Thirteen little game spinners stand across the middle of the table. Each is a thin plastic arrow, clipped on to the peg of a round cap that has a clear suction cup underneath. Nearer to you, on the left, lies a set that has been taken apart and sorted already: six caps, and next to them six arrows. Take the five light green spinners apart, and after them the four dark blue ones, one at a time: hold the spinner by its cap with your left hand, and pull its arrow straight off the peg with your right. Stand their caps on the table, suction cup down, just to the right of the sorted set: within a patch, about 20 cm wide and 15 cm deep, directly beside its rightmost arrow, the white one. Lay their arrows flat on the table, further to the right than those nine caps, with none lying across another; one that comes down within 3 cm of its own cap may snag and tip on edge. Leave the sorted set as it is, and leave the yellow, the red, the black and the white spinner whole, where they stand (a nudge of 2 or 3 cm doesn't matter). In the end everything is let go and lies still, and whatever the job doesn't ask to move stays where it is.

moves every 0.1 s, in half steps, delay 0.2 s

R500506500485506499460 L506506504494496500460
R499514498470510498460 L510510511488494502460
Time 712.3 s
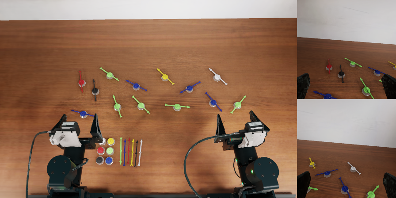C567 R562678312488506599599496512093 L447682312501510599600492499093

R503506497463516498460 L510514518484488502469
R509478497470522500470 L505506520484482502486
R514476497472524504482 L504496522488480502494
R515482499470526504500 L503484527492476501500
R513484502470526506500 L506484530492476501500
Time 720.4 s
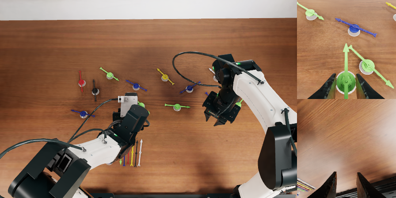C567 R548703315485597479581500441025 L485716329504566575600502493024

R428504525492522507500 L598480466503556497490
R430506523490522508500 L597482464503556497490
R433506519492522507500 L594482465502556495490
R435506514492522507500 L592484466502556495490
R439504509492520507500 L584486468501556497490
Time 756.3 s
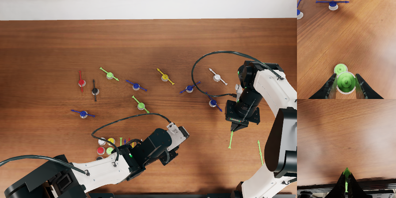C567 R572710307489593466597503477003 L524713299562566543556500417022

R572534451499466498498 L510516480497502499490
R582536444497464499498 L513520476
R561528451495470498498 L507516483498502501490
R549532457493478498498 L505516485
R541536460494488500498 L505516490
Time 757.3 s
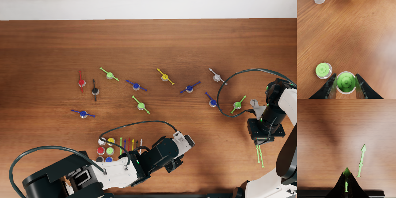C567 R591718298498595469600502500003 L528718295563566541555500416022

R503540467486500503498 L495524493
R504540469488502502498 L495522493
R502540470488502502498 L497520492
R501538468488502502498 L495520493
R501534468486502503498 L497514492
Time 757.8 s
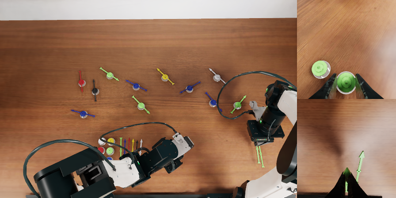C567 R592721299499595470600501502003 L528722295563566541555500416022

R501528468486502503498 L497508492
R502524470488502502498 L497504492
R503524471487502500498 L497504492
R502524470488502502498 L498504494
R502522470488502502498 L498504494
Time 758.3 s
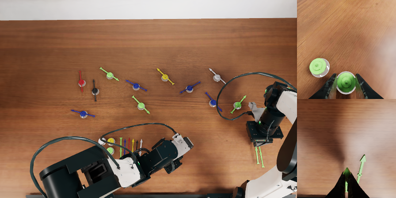C567 R592722298499595469600502502003 L527723295562566541555500416022

R501518474490502501498 L498504494
R502510487 L499502496
R502506495
R501502497
hold
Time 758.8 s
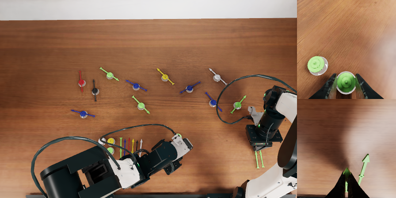C567 R592725295498593464600502501003 L527724294563566541555500416022

hold
hold
R500500500500500500522 L500500500500500500514
R500500500500500500522 L500498500500500500513
R499500498500500500514 L500500500500500500511
hold
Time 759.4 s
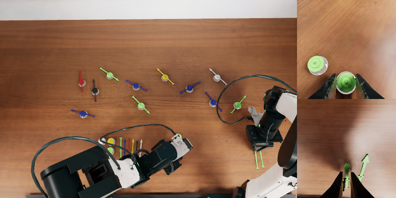C567 R592725295498593464600502501023 L527724294563566541555500416034

hold
hold
R501480502 L497476497
R501460502 L492452494
R499446526508514499500 L497444499
R502438559520528495500 L510444505505500490500
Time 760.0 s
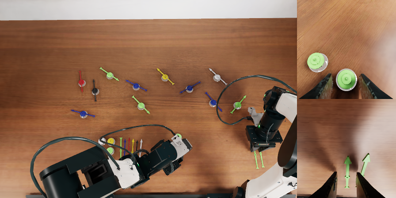C567 R591724293497592461600504501023 L525724293560570539555500416034

R500444589525538493500 L508468504502500495500
R490452599524544496500 L506474504
R486464586518540498500 L510470505504500492500
R479474586515540499500 L511466507504500492500
R472480588513538500500 L506468506504500492500
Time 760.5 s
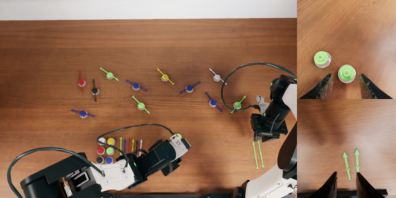C567 R593715305495596472599500483023 L524720293561568540555500416034

R473480586513534500500 L506468506504500492500
R473480586513538500500 L504472505502500495500
R474480590513540500500 L500474506
R474480583513536500500 L502474506
R473482586512536498500 L502472506502500495500
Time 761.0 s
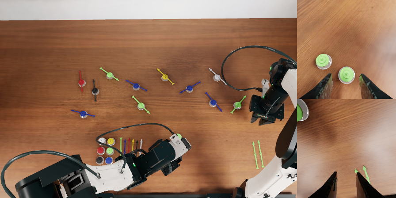C567 R591714320492598479593499463023 L524718292561568540555500416034

R472482588512538498500 L502474506502500495500
R472486582510536499500 L502476506502500495500
R472488571510536499500 L499478504
R475490562508534499500 L498480505
R478490557508532497500 L497480503
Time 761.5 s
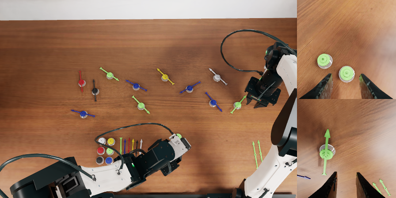C567 R590713335493599487584499446023 L524716292562567541555500416034

R479490550508526499500 L495482504
R480498534506518500500 L496486506
R481504524506512500500 L498488505
R481508517504506501500 L497490503
R481512511 L497490503
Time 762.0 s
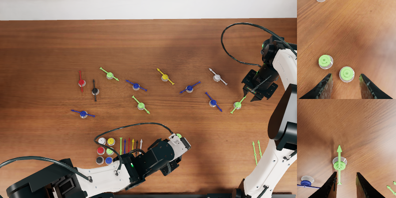C567 R589714340494599491576499434023 L524715292562567541555500416034

R480516503 L499490503
R480522498 L498494501
R480518498
R481512500
R482508502
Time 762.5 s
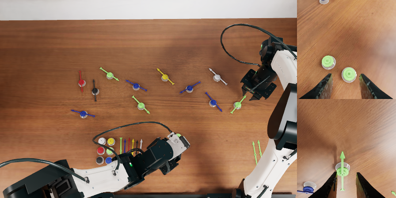C567 R589716341494600492575499434023 L523714293563566542556500417034

R482506502
R482506502
R484504502
R490502501
R494500500
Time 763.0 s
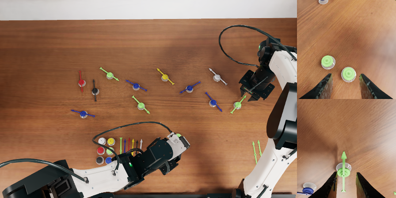C567 R587717341494599492575499434023 L523714293563566541555500416034

hold
hold
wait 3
R500512500500500500506
R497522499500500500506
R497526497
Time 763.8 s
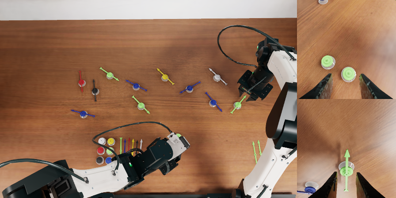C567 R586717342493599492574500433026 L523714293563566541555500416035

R498522494
R499518496
R499516498500502500500
R499518498
R499516496
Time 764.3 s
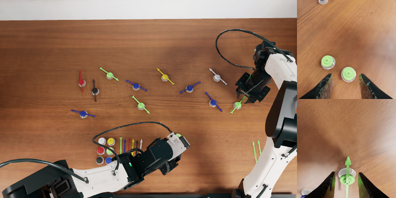C567 R586722341493599493574500433029 L523714293563566541555500416035

R499514496
R499512498
R499508498
R499504498
hold
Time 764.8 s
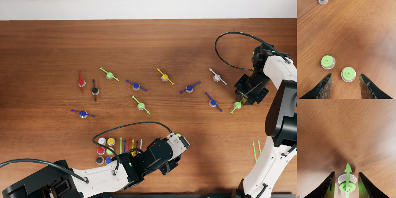C567 R586724341493599492574500433029 L523714293563566541555500416035

hold
hold
R500500500500500500471 L500500500500500500505
R500500500500500500471 L500500500500500500505
R500500500500500500492
hold
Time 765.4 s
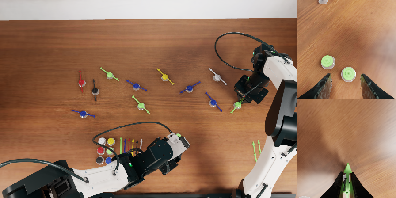C567 R586724341493599492574500433003 L523714293563566541555500416039

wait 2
R500478500 L501492502503496497500
R500456500 L499486503504494494500
R475444496502504499498 L494480508506494492500
R452434502508506499498 L491474516507492489500
R456434509512506498498 L495480515506492492500
R448442497512506498498 L491484518504492494500
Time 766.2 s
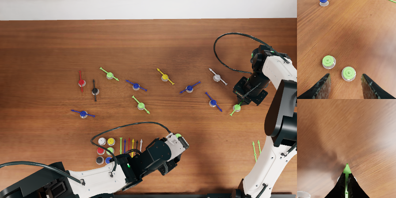C567 R582722338492599488574498433003 L522711293564563543556500417039

R440456481506508500498 L488486521504492494500
R425462473504508501498 L483484525506492492500
R447464487508508499498 L490488519504494494500
R447466489508510499498 L490490519505496496500
R443468484508512499498 L486490522504498494500
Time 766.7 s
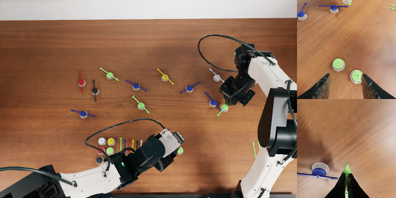C567 R568717335492599489573498432003 L519709297564560548560500420039

R426468482508510499498 L484488527506498494500
R445468490508510499498 L491492516504500494500
R446470491509510501498 L495494515504502494500
R442472486508512499498 L493494517504502494500
R426472482508510499498 L491494522504500494500
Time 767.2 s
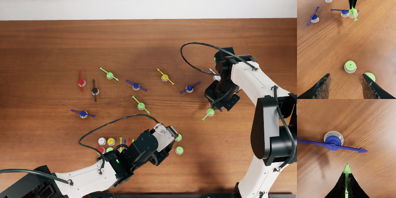C567 R556716330493599489571497430003 L516708302564557552563500422039

R445472490509510501498 L494498513
R448472491509512501498 L498502511503502497500
R442474486509512501498 L496504514503502497500
R424474482509510501498 L494506519503500497500
R445474490509510501498 L496512512
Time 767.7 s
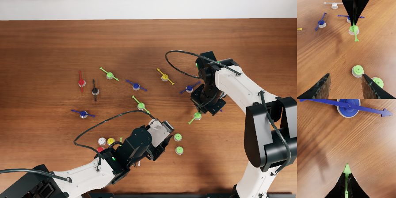C567 R542716326494599489569497428003 L514705306566552555564500424039

R448474491509512501498 L500512511500500500500
R444474490509512501498 L503510514501500497500
R437472488509510501498 L502510516501498497500
R442472493510510503498 L505514513
R451470500510510503498 L508512512
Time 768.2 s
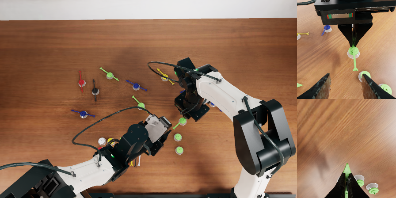C567 R529716320495599489568496427003 L513705310566549558566500425039

R458470506510508505498 L510508511
R471462514510506505498 L519502517
R482456521510504505498 L527496522
R489454523512504504498 L530492525
R492456520510502503498 L532488525505502496500
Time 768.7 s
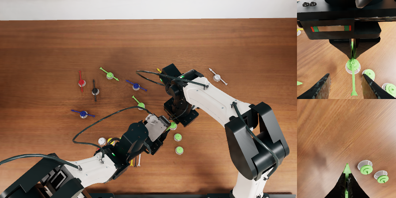C567 R523715318495599490565496424003 L513709311564552557567499425039

R493454517510502503498 L531488523505502496500
R492450520510500505498 L531490523505502496500
R491450518510500505498 L531490523505502496500
R491454518511500507498 L526490520
R491456518513500506498 L522490515
